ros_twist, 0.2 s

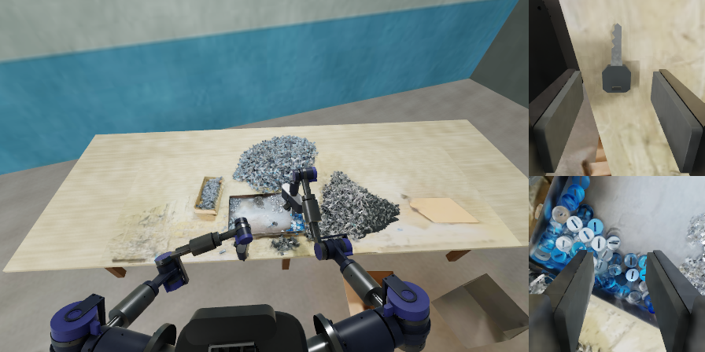R 634 -230 119, 1 0 -100, 85 53 1, 28. L 451 30 31, 0 0 -100, 98 -21 0, 38. Camera -100 -60 1252, 67 -2 -75, -6 -100 -2

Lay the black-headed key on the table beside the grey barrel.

right_twist: {linear: {x: 0.000, y: 0.000, z: 0.000}, angular: {x: 0.00, y: 0.00, z: 0.00}}
right_gripper: {position: 0.028}
left_twist: {linear: {x: 0.000, y: -0.006, z: -0.011}, angular: {x: -0.01, y: 0.00, z: 0.05}}
left_gripper: {position: 0.033}
